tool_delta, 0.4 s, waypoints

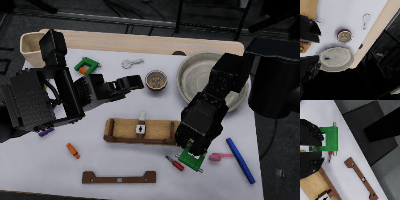R 101 628 147, -19 90 -38, -83 6 55, 12. L -46 532 269, 58 69 44, 73 -67 8, 29. Camera 759, 0 91 41, 100 0 0

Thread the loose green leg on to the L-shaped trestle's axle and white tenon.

R510484513505492465488 L500500500500500500501
